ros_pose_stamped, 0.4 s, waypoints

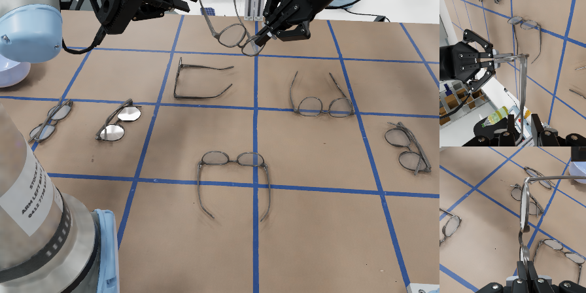R 522 6 204, -12 69 -71, 83 46 31, 4. L 505 146 284, 52 -70 -49, 5 60 -80, 20. Camera -134 47 572, 69 4 -72, 6 -100 1
right_pose: {position: {x: 0.5224, y: 0.0056, z: 0.2044}, orientation: {x: -0.420, y: -0.824, z: -0.303, w: 0.229}}
right_gripper: {position: 0.0040}
left_pose: {position: {x: 0.5050, y: 0.1461, z: 0.2842}, orientation: {x: -0.097, y: 0.858, z: -0.439, w: 0.251}}
left_gripper: {position: 0.0196}

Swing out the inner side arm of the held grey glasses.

right_pose: {position: {x: 0.4998, y: -0.0128, z: 0.1899}, orientation: {x: -0.274, y: -0.907, z: -0.289, w: 0.140}}
right_gripper: {position: 0.0001}
left_pose: {position: {x: 0.5199, y: 0.1715, z: 0.2527}, orientation: {x: -0.065, y: 0.909, z: -0.410, w: 0.045}}
left_gripper: {position: 0.0195}
